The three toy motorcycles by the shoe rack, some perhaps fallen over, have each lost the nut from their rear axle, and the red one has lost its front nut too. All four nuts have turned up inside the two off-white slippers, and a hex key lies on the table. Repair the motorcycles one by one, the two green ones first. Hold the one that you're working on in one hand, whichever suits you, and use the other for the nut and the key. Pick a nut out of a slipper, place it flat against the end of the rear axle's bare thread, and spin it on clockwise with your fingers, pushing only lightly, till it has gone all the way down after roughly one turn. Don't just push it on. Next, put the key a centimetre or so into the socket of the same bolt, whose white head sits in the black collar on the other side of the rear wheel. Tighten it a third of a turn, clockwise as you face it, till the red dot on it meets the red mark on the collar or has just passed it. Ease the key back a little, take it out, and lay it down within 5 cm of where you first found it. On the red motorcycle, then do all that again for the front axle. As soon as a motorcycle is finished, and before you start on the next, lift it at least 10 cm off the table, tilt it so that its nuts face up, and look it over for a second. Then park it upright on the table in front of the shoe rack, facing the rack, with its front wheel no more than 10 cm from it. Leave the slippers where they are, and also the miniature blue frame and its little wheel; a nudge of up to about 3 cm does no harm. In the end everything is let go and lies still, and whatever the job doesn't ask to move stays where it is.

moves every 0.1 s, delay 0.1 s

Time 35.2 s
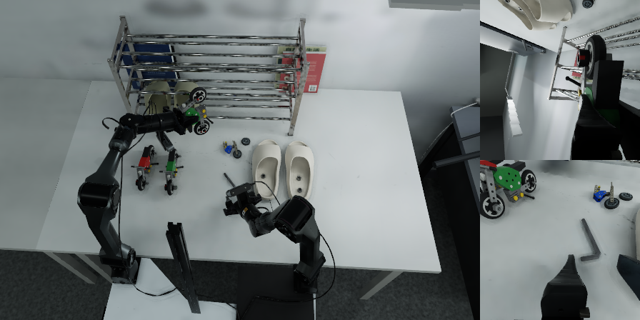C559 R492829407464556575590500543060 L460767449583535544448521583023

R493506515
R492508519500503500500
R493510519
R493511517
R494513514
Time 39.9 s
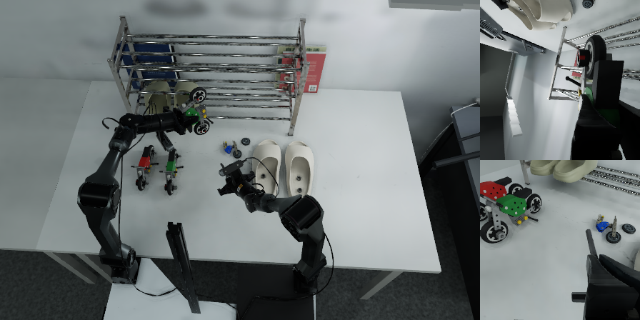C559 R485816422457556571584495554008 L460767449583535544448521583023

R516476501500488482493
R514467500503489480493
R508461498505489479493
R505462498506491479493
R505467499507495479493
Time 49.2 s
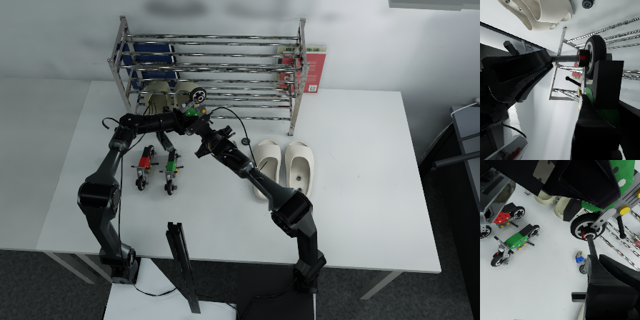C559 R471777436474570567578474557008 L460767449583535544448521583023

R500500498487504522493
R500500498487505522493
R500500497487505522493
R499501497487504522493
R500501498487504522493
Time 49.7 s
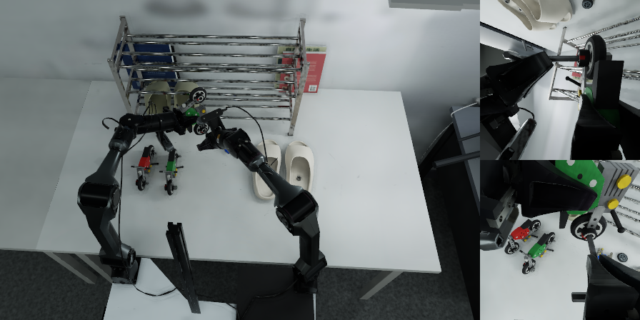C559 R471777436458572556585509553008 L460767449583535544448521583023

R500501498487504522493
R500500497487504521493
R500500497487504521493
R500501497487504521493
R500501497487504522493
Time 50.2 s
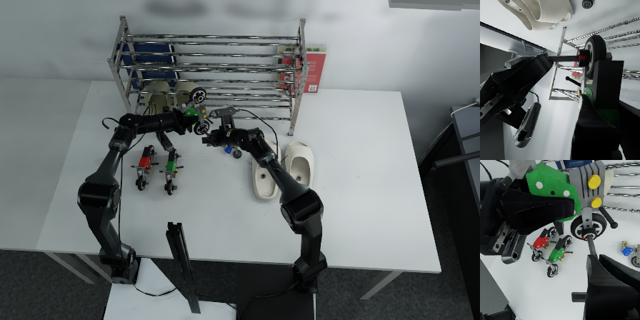C559 R471777436441566546580543542008 L460767449583535544448521583023

R499501497487504522493
R499501497486504521493
R499500497488504518493
R499500497490503515493
R499500497494501510493
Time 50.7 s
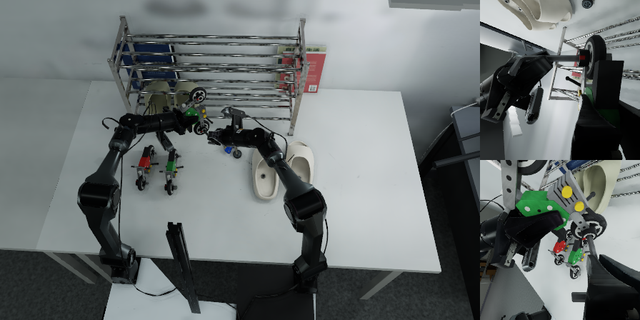C559 R471777436427555540567570526008 L460767449583535544448521583023

R499500497497500505493
R499500497
R499501496
R499501496
R499501496
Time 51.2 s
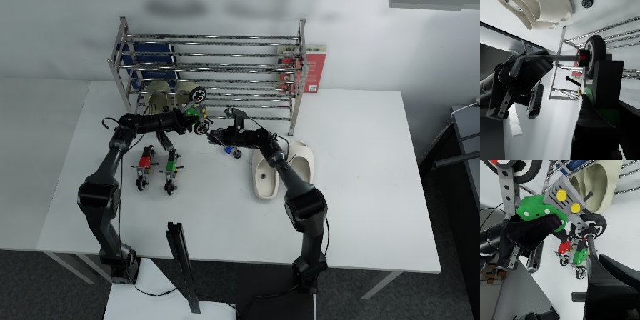C559 R471777436424552539563574523008 L460767449583535544448521583023

R499501497
R499501497
R499500497
R499500497
R499500498
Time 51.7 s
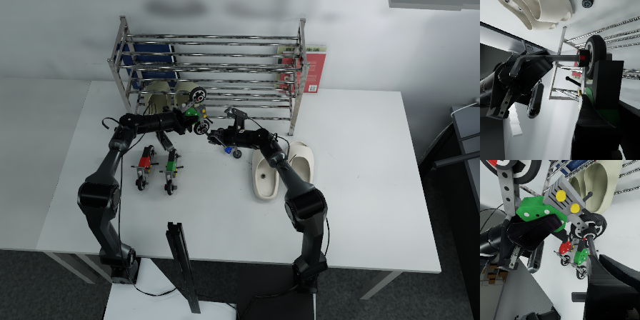C559 R471777436424552539562575523008 L460767449583535544448521583023

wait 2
R499500499503499495493
R499500498506497490493
R501499498505498491493
R502498497503499495493
R504497494
R505497492
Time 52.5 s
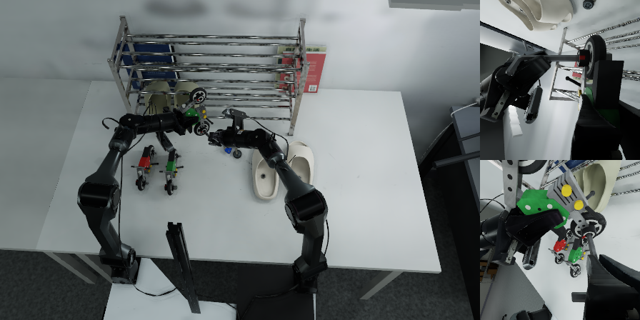C559 R472777435427556540568568527008 L460767448583535543448521583023

R507496488
R509496484
R510499482502500497493
R510503480503500495493
R511516483506502490493
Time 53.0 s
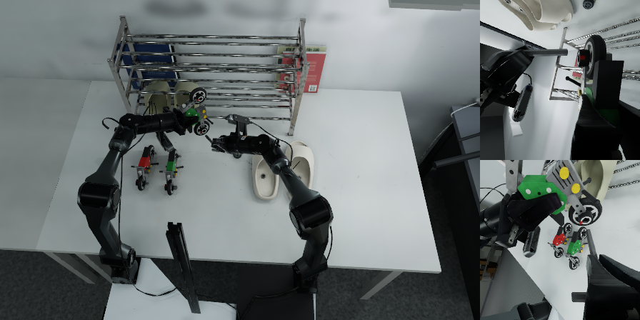C559 R476778428428558539569567527008 L460767448583535543448521583023

R511527487508503486493
R508524494508504487493
R508526498510504487493 L500500500516506508490
R508529500513503486493 L500500500532512517490
R506521502511503489493 L500500500531512516490
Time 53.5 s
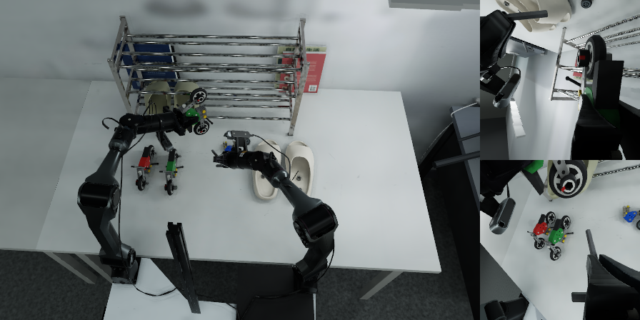C559 R480790421440567544580551530008 L460767448583535543450512586023

R504523505513502489493 L500500500534513517490
R502526508515501490493 L500500500537514519490
R500525509514501491493 L500500500534513518490
R497529511514499492493 L500499499533513517490
R494533512514499493493 L501499499533513517490
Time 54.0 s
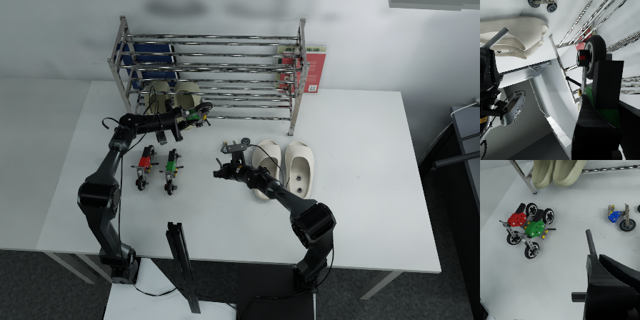C559 R482803420452569554587532537008 L460767449583535544471460587023

R493537512515498493493 L501499499536514518490
R494524510512498495493 L501499499525510513490
R495523508514497494493 L501499498528511514490
R495527507517496494493 L501499498533513516490
R496529506516496494493 L501499498534514517490
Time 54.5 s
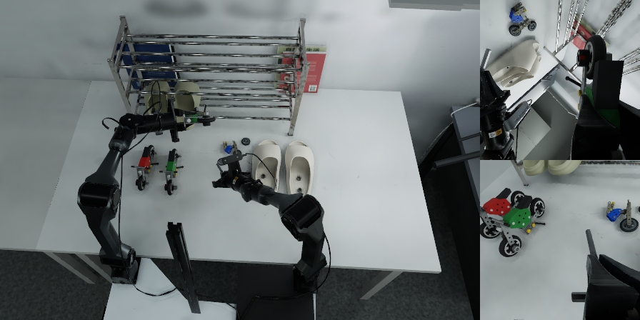C559 R481818422457565563589518542008 L459768449583535543497425566023

R498527504515497494493 L501500498535514518490
R499521504514497495493 L501500498533513517490
R500518504512498495493 L501500498531512516490
R500513504510499497493 L501500497524510512490
R498510504507499498493 L501500497514506507490
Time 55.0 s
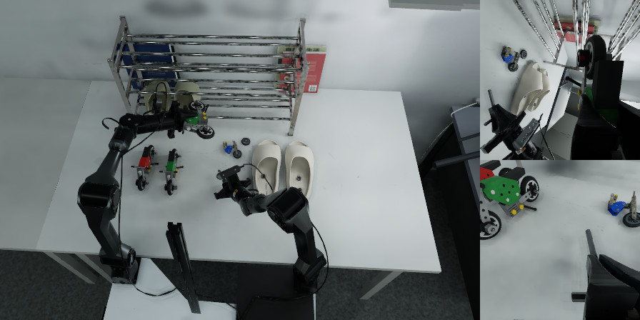C559 R482830422460559570588503548008 L459767449583535543526407525023

R497508504505499500493 L501501497507503503490
R497507504504500501493 L501501497503501501490
R497507503503500501493 L501501497
R496506503503499501493 L501501498
R496505502503499501493 L501501498
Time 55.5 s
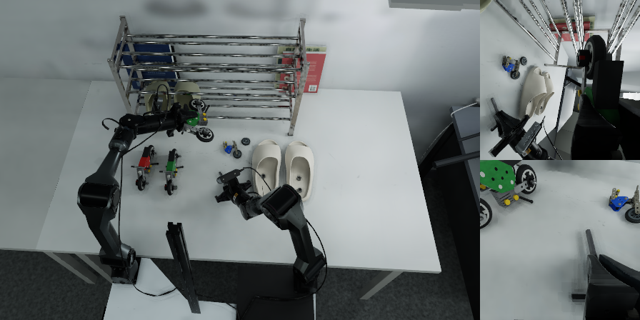C559 R483835422461558572588499548008 L459767449583534544530406516023

R496505502503499502493 L501500498
R496504502502500502493 L501500498
R496502502
R496502502
R497502501
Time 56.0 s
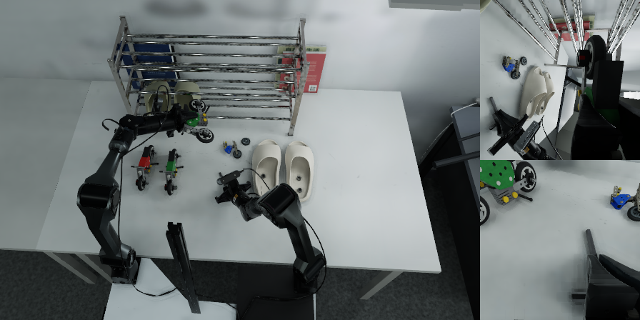C559 R482837423461556573588499548008 L459767449583534544531406515023

R497502501
R497501501
R497501501
R497501501
R497501501
R498501500
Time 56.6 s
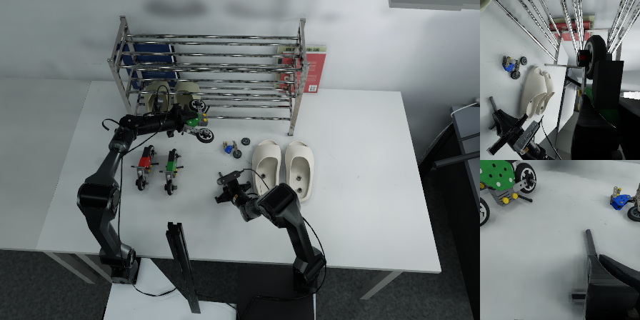C559 R482837423461555573588499548008 L459768449583534544531406515023

hold
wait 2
R499501500500499500520
R499501500500499500520
R500500500500500500514
hold
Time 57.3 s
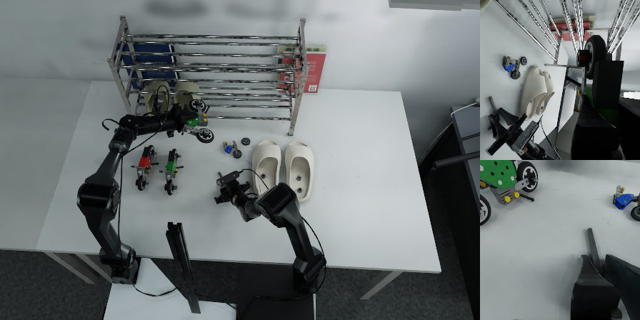C559 R481837423460555573587499549026 L459768449583534544531406515023

hold
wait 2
R501489501 L496484491502495496490
R501479501 L491467482504489492490
R508470504494502501500 L488457478506485489490
R515465508489503502500 L486454478507483487490
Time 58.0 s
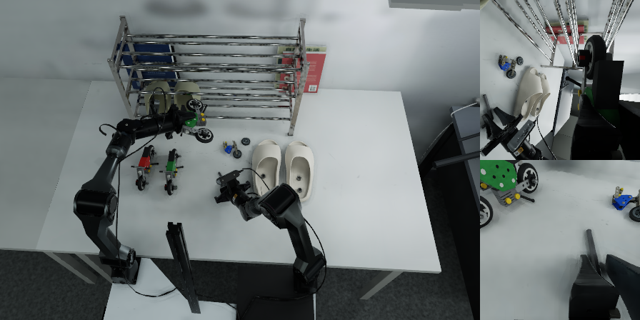C559 R482835422460557572588500548027 L458762445581529550525404514023

R523468510484505501500 L485459481506483487490
R529474510482506500500 L484462483506484488490
R524482506485505500500 L487473488504488492490
R527482505484506498500 L493485494502494496490
R532480506482507496500 L497496499
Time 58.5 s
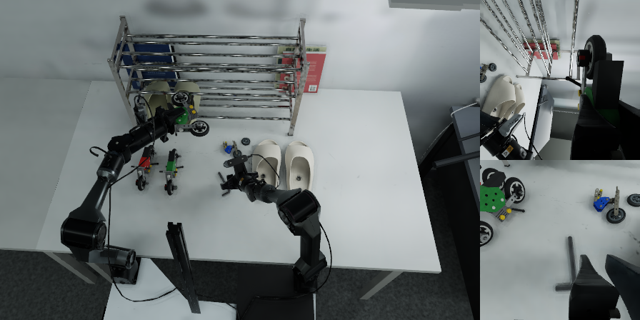C559 R490825425464572560591511541027 L453745437572511569508401508023

R537479507481509494500
R539480507480511492500
R537485507480512491500
R535489506480512491500
R533496505479512491500
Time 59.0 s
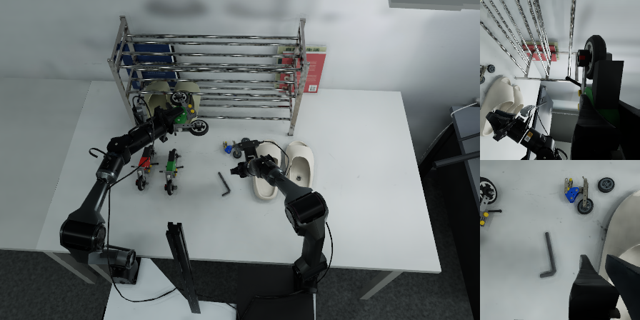C559 R502818428478589541596512526027 L452744437571511570507401508023

R533502503479512492500
R533504501478512492500
R532505499478512492500
R528509497481511493500
R523511495485508494500
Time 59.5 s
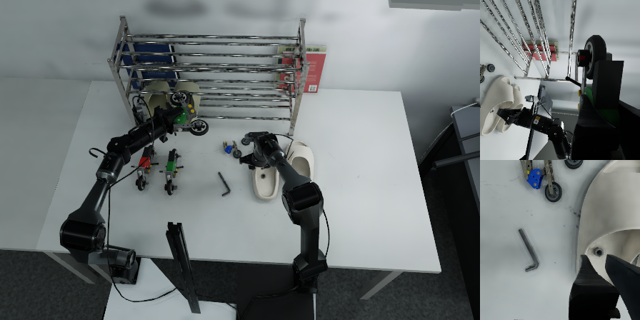C559 R513818429493599515600506508027 L452744437571511570506401509023

R519511495488506495500
R515509497491505496500
R511507499495504498500
R508507501498502499500
R506508502
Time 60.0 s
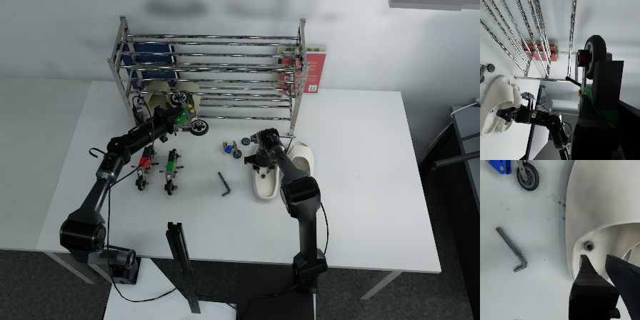C559 R518822428499600501600501501027 L452744437571511570506401509023

R505509501
R505511501
R504508502
R504505502
R504503502
